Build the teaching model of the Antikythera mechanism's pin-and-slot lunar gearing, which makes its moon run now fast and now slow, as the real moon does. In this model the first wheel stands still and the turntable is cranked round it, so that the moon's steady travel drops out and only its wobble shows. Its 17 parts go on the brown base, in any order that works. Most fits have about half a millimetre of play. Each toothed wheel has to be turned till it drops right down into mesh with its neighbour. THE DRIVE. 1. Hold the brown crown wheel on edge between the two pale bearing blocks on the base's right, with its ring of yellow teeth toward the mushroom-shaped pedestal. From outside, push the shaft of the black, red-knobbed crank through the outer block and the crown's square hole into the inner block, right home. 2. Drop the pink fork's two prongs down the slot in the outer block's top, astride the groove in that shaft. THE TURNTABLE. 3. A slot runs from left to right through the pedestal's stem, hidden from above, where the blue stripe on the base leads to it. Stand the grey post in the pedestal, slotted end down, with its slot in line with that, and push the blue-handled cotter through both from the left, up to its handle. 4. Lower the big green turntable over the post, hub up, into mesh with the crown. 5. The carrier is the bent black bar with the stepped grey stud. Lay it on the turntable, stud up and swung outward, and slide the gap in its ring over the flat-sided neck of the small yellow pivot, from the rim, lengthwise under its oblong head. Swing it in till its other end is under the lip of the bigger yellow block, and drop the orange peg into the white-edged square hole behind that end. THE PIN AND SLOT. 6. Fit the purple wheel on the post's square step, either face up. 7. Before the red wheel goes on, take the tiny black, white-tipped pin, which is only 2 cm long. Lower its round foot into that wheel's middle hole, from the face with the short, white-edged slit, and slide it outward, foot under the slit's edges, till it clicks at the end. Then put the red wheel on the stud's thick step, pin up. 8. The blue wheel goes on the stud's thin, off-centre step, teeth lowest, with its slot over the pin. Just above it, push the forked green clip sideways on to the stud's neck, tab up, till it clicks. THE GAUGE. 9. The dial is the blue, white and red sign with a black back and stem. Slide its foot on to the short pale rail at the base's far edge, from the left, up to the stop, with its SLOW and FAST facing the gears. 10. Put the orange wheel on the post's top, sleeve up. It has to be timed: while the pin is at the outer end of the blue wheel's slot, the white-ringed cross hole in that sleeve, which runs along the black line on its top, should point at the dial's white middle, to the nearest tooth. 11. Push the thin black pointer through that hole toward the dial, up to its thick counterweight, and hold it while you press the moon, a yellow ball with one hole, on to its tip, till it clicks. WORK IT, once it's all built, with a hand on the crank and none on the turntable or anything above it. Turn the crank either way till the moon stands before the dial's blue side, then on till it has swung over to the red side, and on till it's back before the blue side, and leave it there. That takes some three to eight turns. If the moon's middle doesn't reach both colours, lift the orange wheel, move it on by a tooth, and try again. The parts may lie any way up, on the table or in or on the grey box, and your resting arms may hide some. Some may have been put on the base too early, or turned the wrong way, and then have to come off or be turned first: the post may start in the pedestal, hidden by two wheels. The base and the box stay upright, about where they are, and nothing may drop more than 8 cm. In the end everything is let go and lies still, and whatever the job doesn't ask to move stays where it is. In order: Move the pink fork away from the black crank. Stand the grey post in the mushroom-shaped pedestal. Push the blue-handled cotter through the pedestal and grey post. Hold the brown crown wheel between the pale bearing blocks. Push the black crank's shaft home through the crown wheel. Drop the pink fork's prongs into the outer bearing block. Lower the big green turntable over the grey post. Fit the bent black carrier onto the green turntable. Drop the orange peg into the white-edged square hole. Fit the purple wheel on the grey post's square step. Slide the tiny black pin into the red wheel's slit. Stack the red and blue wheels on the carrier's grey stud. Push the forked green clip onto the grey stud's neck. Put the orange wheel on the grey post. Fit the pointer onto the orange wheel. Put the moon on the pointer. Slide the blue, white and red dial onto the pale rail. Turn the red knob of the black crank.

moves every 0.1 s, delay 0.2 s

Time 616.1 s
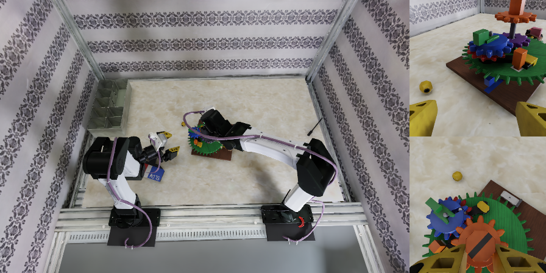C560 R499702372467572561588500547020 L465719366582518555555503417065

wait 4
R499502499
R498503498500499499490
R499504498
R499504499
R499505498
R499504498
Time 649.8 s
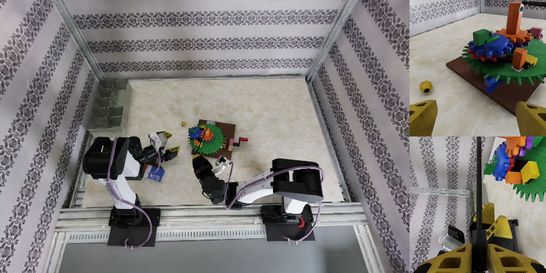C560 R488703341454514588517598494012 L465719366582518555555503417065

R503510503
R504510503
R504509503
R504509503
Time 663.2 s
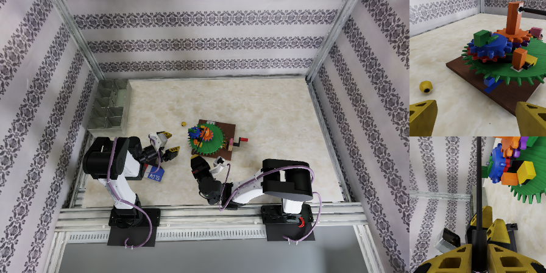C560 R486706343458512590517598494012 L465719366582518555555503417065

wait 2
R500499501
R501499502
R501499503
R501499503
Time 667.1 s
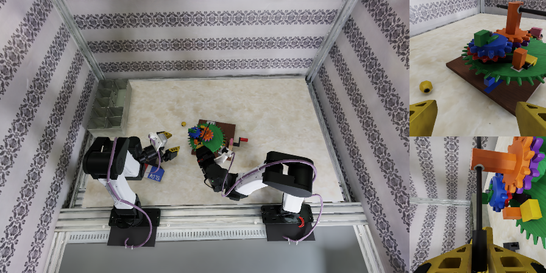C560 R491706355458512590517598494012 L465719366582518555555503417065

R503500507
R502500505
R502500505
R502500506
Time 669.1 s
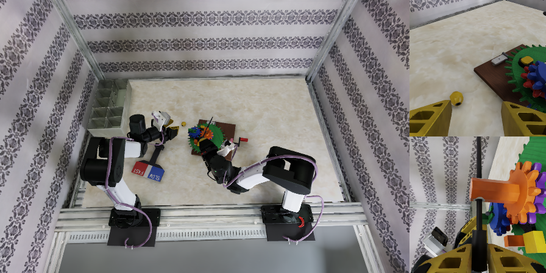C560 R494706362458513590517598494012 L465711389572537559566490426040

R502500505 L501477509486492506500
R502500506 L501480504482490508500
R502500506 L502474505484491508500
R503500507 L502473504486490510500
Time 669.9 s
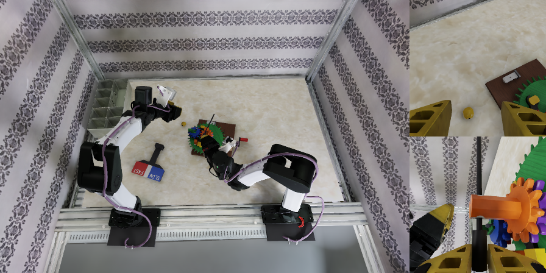C560 R496706366458513590517598494012 L468695397555559559578489439040

R500500503 L494560501482489517500
R499500503 L494559501484490516500
R499500502 L496536502491492511500
L498528503494494509500
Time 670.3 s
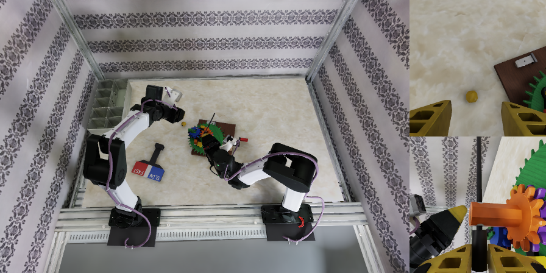C560 R496706367458513590517598494012 L468711397541575552584491447040

L499523503495495508500
L501527503495496508500
L501526502495496508500
L501520502496497506500
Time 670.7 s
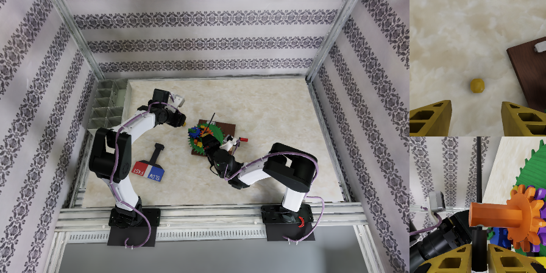C560 R496706367457513590517598494012 L467719397533581548587494451040

L501515503497497505500
L502512503497497504500
L503512502497498504500
L503510502498498504500
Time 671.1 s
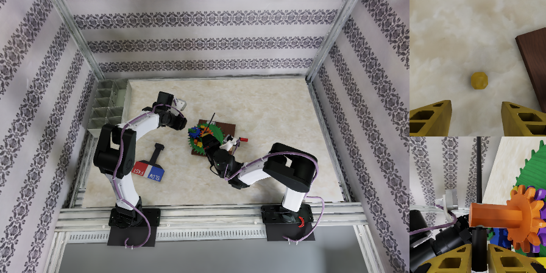C560 R496706367457513590517598494012 L467725396528585545588496452040

L503510501498499503500
L502511501497499503500
L502510501498499503500
L503508502498499503500
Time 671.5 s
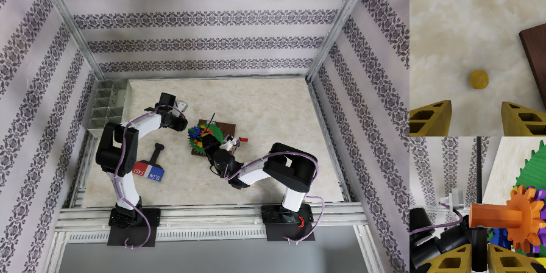C560 R496706367458513590517598494012 L467728396526586544588497452040

L503504502
L503503502
L502502502
L502503502
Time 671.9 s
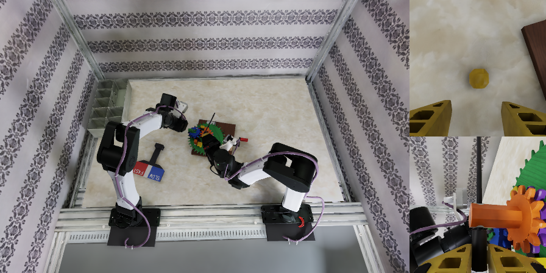C560 R496706367458513590517598494012 L467729396526586543588498452040

L502503501
L500503499
L499502498
hold
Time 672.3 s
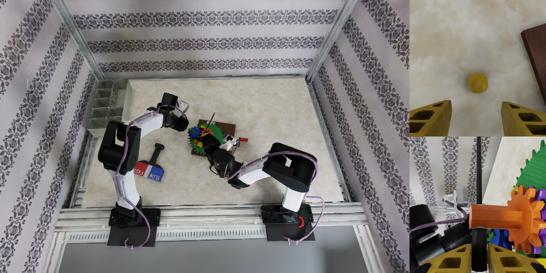C560 R496706367458513590517598494012 L468729397525587543588499453040

hold
hold
hold
hold
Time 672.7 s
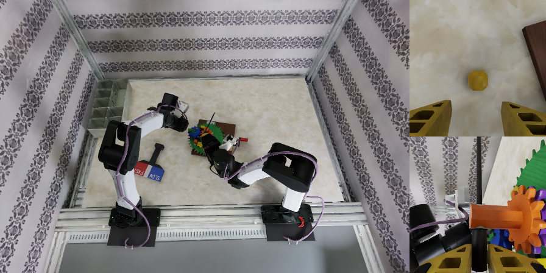C560 R496706367458513590517598494012 L468729396524587543588498453040

L503506505501499500500
L504511509502498500500
L506514512503498500500
L505509512504498499500
L506503514505499499500
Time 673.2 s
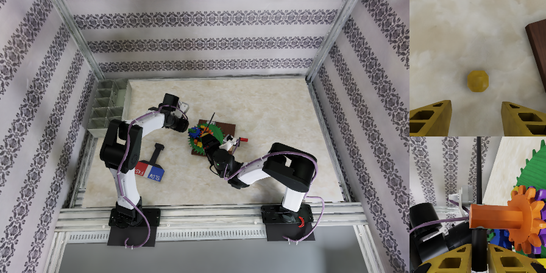C560 R496706367458513590517598494012 L468733396522589540589498454040

L506500514506499498500
L507501514506500498500
L507503512505500498500
L506504512505500499500
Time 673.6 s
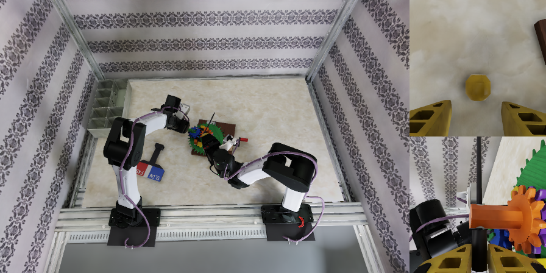C560 R496706367458513590517598494012 L468736398522589541589499455040

L506503512505500499500
L506501512505500498500
L505498511505500498500
L505496511505500498500
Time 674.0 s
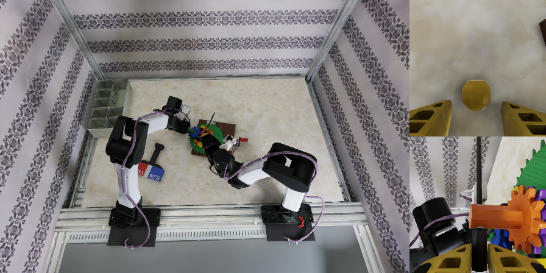C560 R496706367458513590517598494012 L469739398521589540589499455040

L504495510505500498500
L504495510505500498500
L504496508504500498500
L504496508504500498500
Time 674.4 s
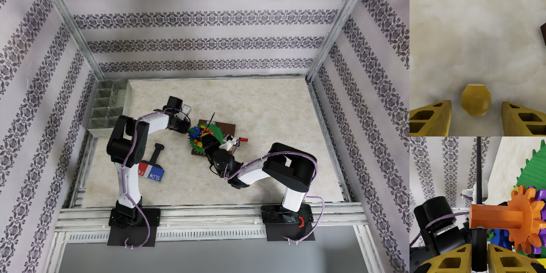C560 R496706367458513590517598494012 L469739399521589541589499455040

L503497507504500499500
L502498505
L501499503
hold
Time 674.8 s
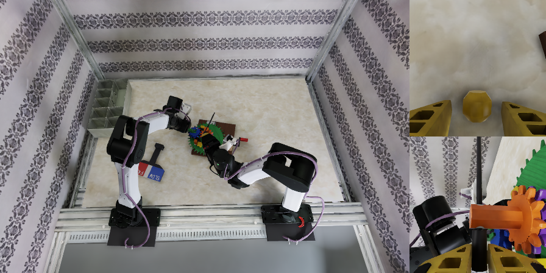C560 R496706367458513590517598494012 L470738401522587544589500455040

hold
L500501498
L500501498
L500501498
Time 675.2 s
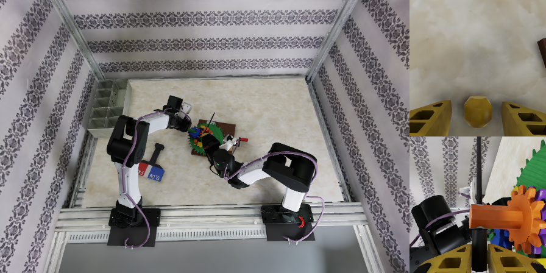C560 R496706367458513590517598494012 L470738401522586545589500455040

L499501499
L499501499
L499501499
L499501499
L499501499
L499501498499500500478
L499501498499501500478
L500501498499501500488
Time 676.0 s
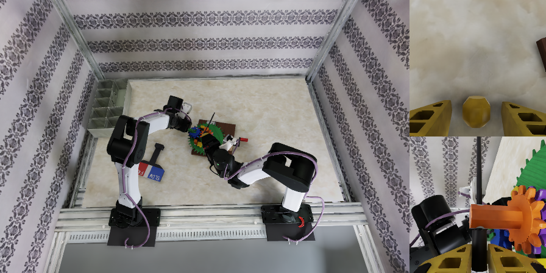C560 R496706367458513590517598494012 L471738401522586545589500455030

L499501498
L499501498499501500489
L499501498499500500489
L499501498499500500489
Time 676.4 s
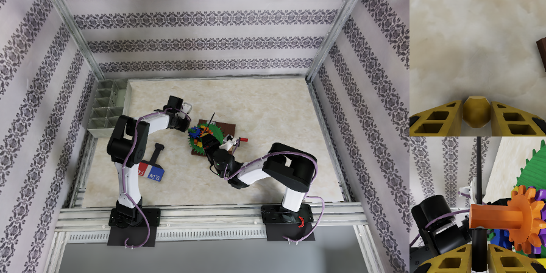C560 R496706367458513590517598494012 L471738401522586545589500455021

L499501498
L499501498
L499497497
L499492496498501501490
L499484496
L498475496
L499468499500500500490
L501461502503500499490
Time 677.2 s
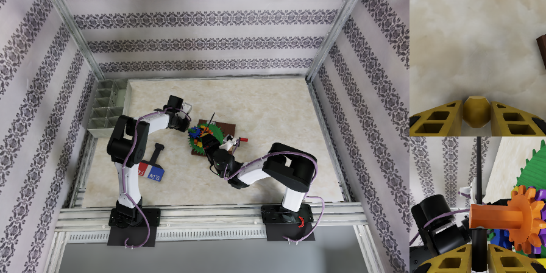C560 R496706367458513590517598494012 L470738400521588542589500455021

L503463504505501498490
L502466505505501498490
L502472505505500498490
L502475503505501498490
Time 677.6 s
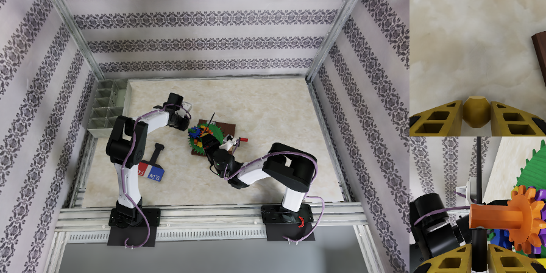C560 R496706367458513590517598494012 L470734400521589541589500455021

L502476503505501498490
L502476504505501498490
L502479504504501498490
L502486503503501499490
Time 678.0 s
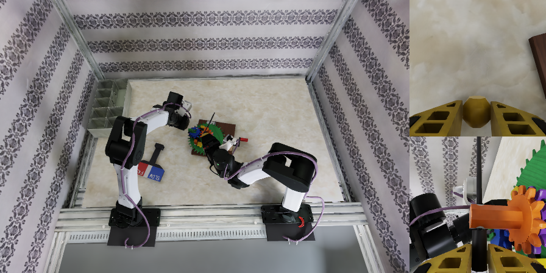C560 R496706367458513590517598494012 L470731400521588542589500455021

L501494502
hold
hold
hold
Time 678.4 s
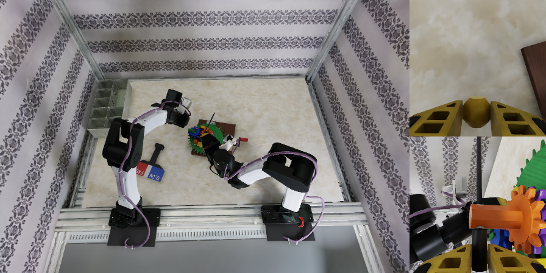C560 R496706367458513590517598494012 L470728401522587544589500455021

hold
L500488498498499500490
L498475496496499500490
L508455499497498494490
L518442501498497488490
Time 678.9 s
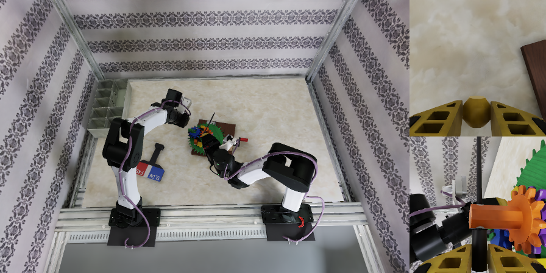C560 R496706367458513590517598494012 L471724401522587543589500454021

L529452502496495482490
L537469502493495479490
L528492497491495484490
L533504496489496483490
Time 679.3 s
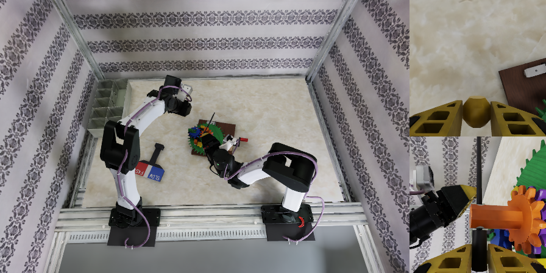C560 R496706367458513590517598494012 L477706405533582547589489456021

L539511498487497481490
L546512501486497478490
L550514503486498477490
L551516503485498476490
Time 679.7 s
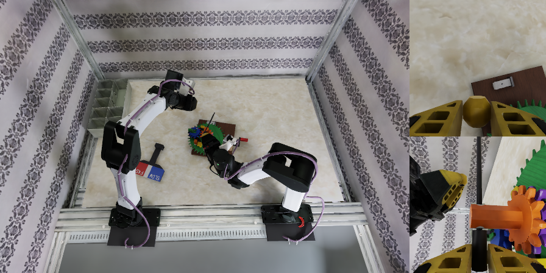C560 R496706367458513590517598494012 L485702405546578543587471460021

L553513505486499476490
L553509506486499476490
L549508505487500477490
L539508503490500482490
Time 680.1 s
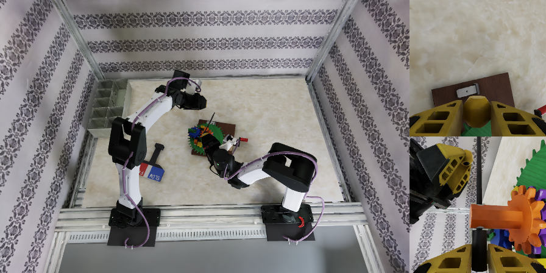C560 R496706367458513590517598494012 L498704405561572534579449467021

L534510503491501485490
L531511503492501487490
L527512504493501489490
L521514499495502492490
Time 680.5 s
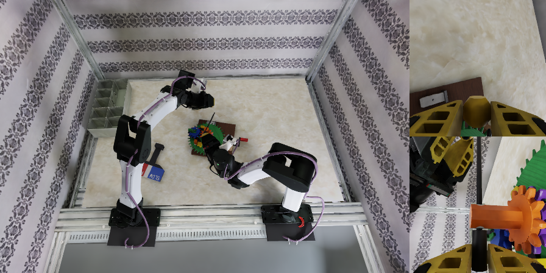C560 R496706367458513590517598494012 L506702405571564529570435472021

L516513497497502494490
L513514497498501495490
L510516495498501496490
L507518492497501498490
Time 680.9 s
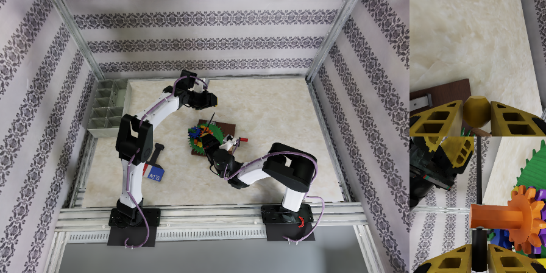C560 R496706367458513590517598494012 L510702404575561527566430472021

L505516490497501498490
L504512489
L504508490
L505502493
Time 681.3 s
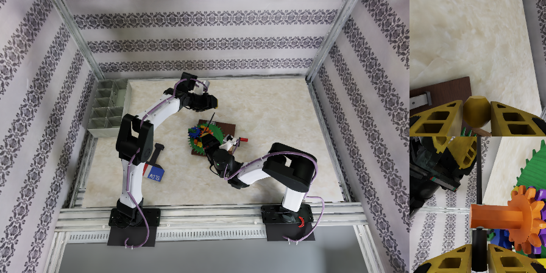C560 R496706367458513590517598494012 L509707402574562524567430475021

L507496496502501497490
L507496496502501497490
L507497496502501497490
L506499497
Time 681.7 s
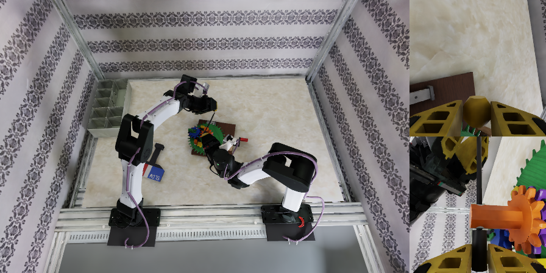C560 R496706367458513590517598494012 L509707402575562524567430475021

L504500499
hold
hold
hold
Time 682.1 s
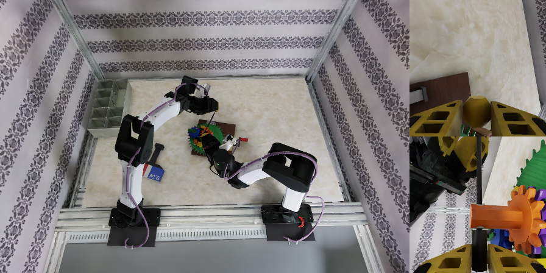C560 R496706367458513590517598494012 L511706401576560524565429474021

hold
hold
L498501498
L498501497
L497500496
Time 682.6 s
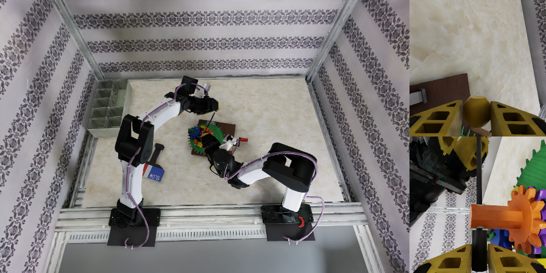C560 R496706367458513590517598494012 L511706401576560525565428474021

L498499496
L498498497
L499498497
L499498499
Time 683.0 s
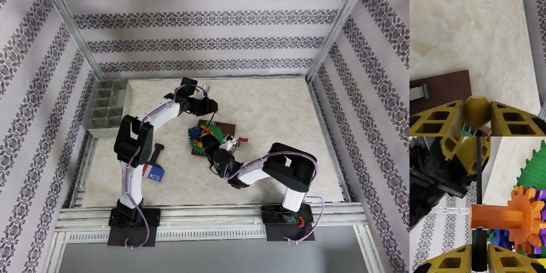C560 R496706367458513590517598494012 L510707399576560524565428474021

hold
hold
hold
L500499500
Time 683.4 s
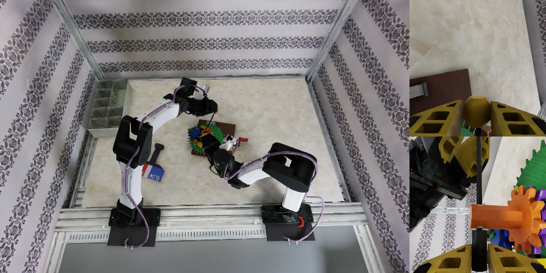C560 R496706367458513590517598494012 L510707399576560524565428474021

L500498500
L499498499
L499498498
L499500498
L499501498
L499501498
L499501497
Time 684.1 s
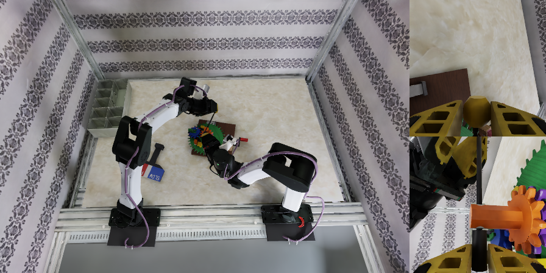C560 R496706367458513590517598494012 L509706398576560525565428474021

hold
hold
hold
hold
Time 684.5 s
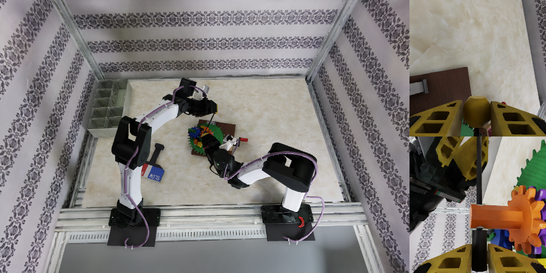C560 R496706367458513590517598494012 L509706398576560524565428474021

L500500499
L499500498
L499500497
L499500497
L499500498
L499500497
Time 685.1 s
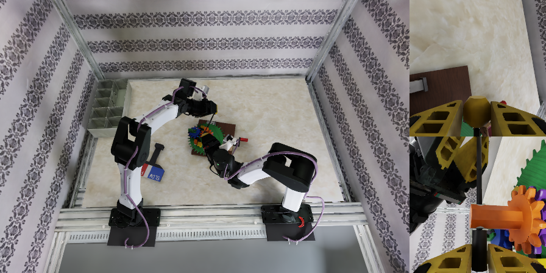C560 R496706367458513590517598494012 L509706397576560525565428474021

L499500497
L499500498
L499500498
L499501498
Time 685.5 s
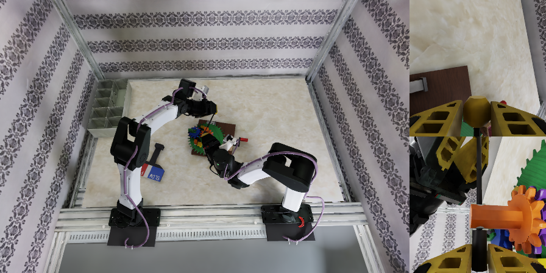C560 R496706367458512590517598494012 L509706397576559525564428473021

L499501498
hold
hold
hold
R501501500 L499501498
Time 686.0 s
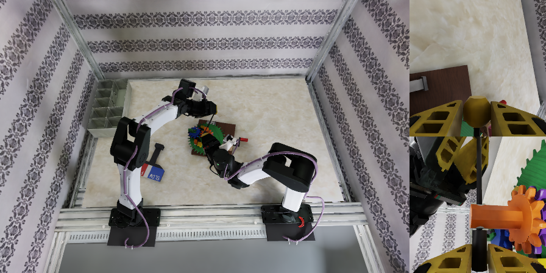C560 R496706367458512590517598494012 L509706396576560525564428473021

L499501496
R501501501 L499502495498500500490
R502501501 L499502494
R503501502500501500490 L500503494498501500490
R504501502 L500503494
R505501503500503499490 L500504493497501500490
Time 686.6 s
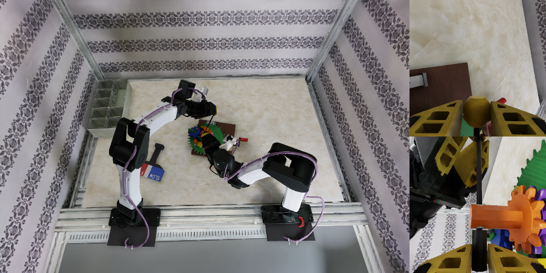C560 R496706367457512590517598494012 L508706395576560525565428474021

R507500505500503499490 L500505491496502501490
R507500505500503499490 L500505491496502501490
R507501505500503499490 L501505491496502501490
R507500505500503500490 L501505492496502501490
